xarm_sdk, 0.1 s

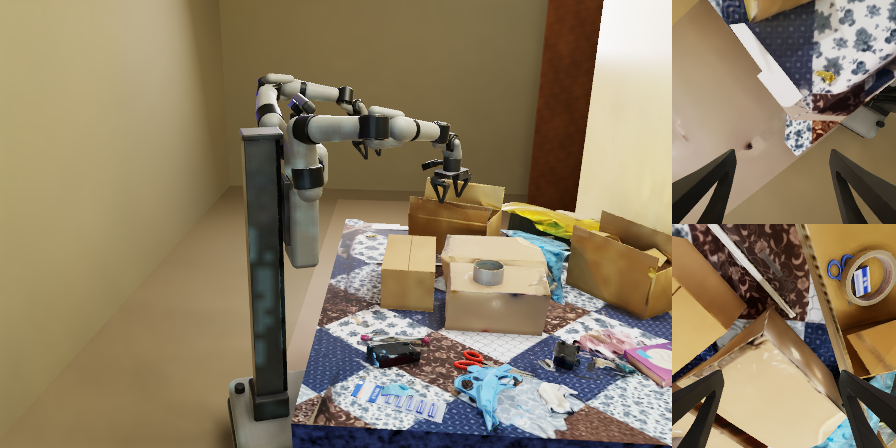R 494 -153 244, 0 0 -100, 87 49 0, 88. L 369 303 282, 18 -30 -94, -86 -51 -1, 70. Base. Camera -349 -1996 878, 23 91 -34, 97 -24 0
right.set_servo_cartesian([493.7, -153.0, 244.1, -180.0, -0.1, 119.5])
right.set_gripper_position(828)
left.set_servo_cartesian([369.0, 302.8, 282.1, -179.6, -20.4, -59.7])
left.set_gripper_position(660)
base.move(0.0, 0.0, 0.0)

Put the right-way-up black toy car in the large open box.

right.set_servo_cartesian([455.3, -191.3, 240.7, -180.0, 0.3, 109.4])
right.set_gripper_position(847)
left.set_servo_cartesian([368.9, 302.8, 282.0, -179.7, -20.4, -59.6])
left.set_gripper_position(661)
